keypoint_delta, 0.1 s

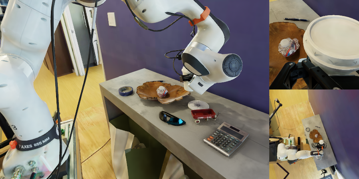R 250 352 758, -8 50 86, 100 -1 9, 70. Camera 501, -4 45 89, 100 9 0

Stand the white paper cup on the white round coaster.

R539508479498500502507501499
